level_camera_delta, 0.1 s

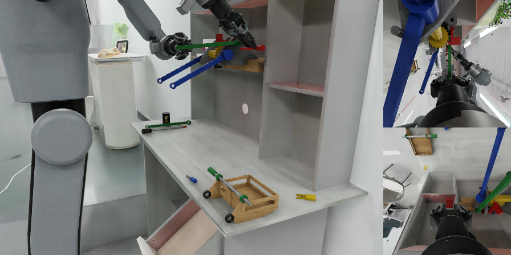R 177 12 892, 67 70 26, -36 1 93, 28. L -1 12 959, 38 -1 -92, -7 -100 -2, 12. Camera 410, 0 28 96, 100 0 0

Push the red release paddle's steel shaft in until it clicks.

R497484512502497497472 L500500500500500500488
